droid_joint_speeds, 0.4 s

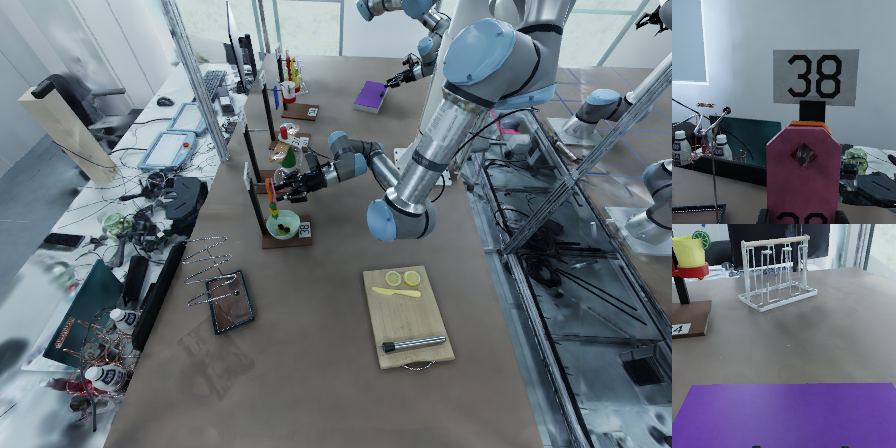R joints -48 -126 134 -141 48 196, 144 -590 118, 82 -26 -52, -30 -95 0, 54. L joints -32 -124 -92 77 34 98, 617 426 239, 93 31 -21, 32 -95 0, 47. Camera 403 1107 996, 1 -59 -80, -100 -4 2

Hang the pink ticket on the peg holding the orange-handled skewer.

[0.00, 0.00, 0.00, 0.00, 0.00, 0.00, 0.38, 0.00, 0.00, -0.01, -0.01, 0.00, 0.02, 0.27]
